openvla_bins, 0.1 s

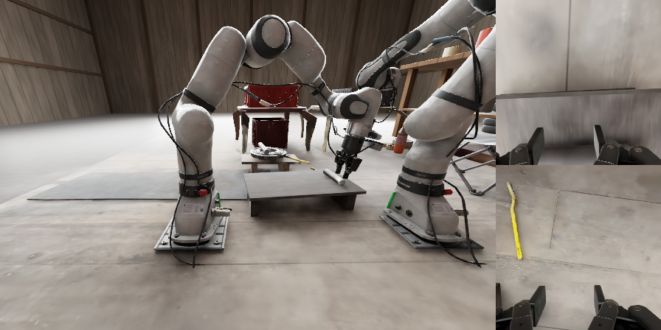R 594 -152 1017, 0 94 34, 99 -5 14, 55. L 415 41 839, -18 93 31, 11 33 -94, 55. Camera 436, 0 -94 -33

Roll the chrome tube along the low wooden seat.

128 128 128 128 128 128 156 126 130 128 128 128 128 158
